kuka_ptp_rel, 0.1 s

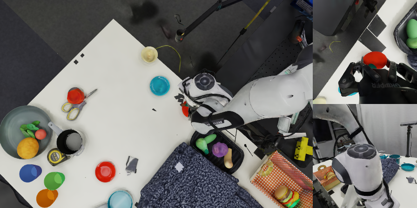R joints -19 25 -17 -143 58 161 -38, 336 -281 23, 13 10 -99, 78 60 16, 75. Camera 551 -309 1215, -10 -9 -99, -67 74 0

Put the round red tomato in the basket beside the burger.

PTP_REL {A1 -0.04, A2 0.00, A3 0.03, A4 0.02, A5 -0.06, A6 0.00, A7 0.05}
GRIP(35.7)
